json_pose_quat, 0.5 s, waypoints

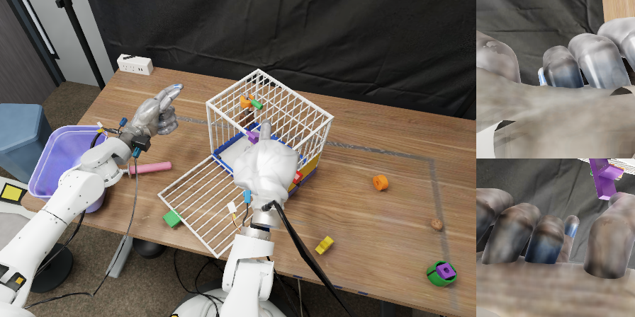R 496 9 320, 84 22 -50, -54 51 -67, 44, tips -49 -143 220, -54 -207 221, -19 -163 137, 1 -168 131, 22 -172 125. L 658 249 268, 46 -85 27, 77 23 -59, 92, tips -53 115 214, -59 227 214, -11 152 137, 10 155 132, 31 158 127. Camera 35 -43 880, 58 12 -80, 21 -98 0
{"right": {"position": [0.496, 0.009, 0.320], "rotation": [0.475, -0.471, 0.727, -0.155], "gripper": 0.044, "thumb": [-0.049, -0.143, 0.220], "index": [-0.054, -0.207, 0.221], "middle": [-0.019, -0.163, 0.137], "ring": [0.001, -0.168, 0.131], "little": [0.022, -0.172, 0.125]}, "left": {"position": [0.658, 0.249, 0.268], "rotation": [0.515, 0.125, 0.591, -0.608], "gripper": 0.092, "thumb": [-0.053, 0.115, 0.214], "index": [-0.059, 0.227, 0.214], "middle": [-0.011, 0.152, 0.137], "ring": [0.010, 0.155, 0.132], "little": [0.031, 0.158, 0.127]}}

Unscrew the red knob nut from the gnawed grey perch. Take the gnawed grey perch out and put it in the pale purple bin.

{"right": {"position": [0.487, -0.047, 0.305], "rotation": [0.409, -0.411, 0.813, 0.049], "gripper": 0.048, "thumb": [-0.050, -0.142, 0.220], "index": [-0.054, -0.208, 0.221]}, "left": {"position": [0.579, 0.172, 0.206], "rotation": [0.442, -0.005, 0.555, -0.705], "gripper": 0.069, "thumb": [-0.049, 0.125, 0.216], "index": [-0.053, 0.215, 0.217]}}
